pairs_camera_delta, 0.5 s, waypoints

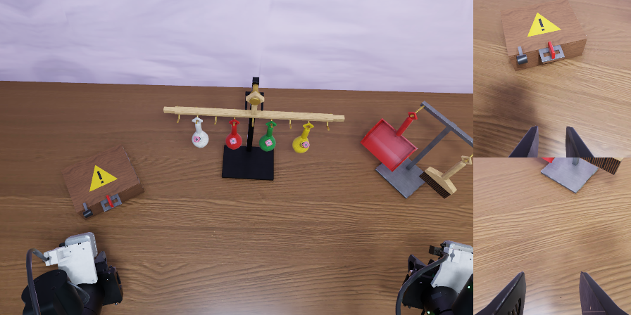R 351 201 654, 17 -36 92, 97 22 -9, 36. L -262 191 646, -18 -38 91, 98 -19 12, 22. Camera 849, 2 -47 -88

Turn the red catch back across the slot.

R: position x=-4 y=+2 z=+0 rotation rx=+0.0 ry=-0.8 rz=-1.3 grip=+1 | L: position x=+0 y=+0 z=+0 rotation rx=+0.0 ry=+0.1 rz=+0.1 grip=+1
